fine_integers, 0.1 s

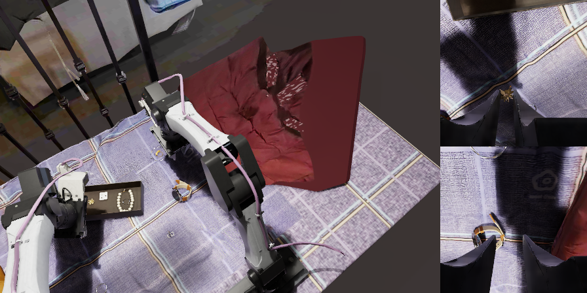R 428 -220 114, 25 0 -97, -1 -100 0, 30. L 376 109 127, 24 -21 -95, -62 -79 1, 15. Camera -37 -30 958, 41 -31 -86, -60 -80 0
42842,-21962,11385,-31166,101,-3935,3014,37565,10927,12722,28266,-9751,4486,1464

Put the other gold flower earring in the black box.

42845,-21962,11366,-31168,100,-3951,2968,45305,8441,11768,29182,-7770,5010,0
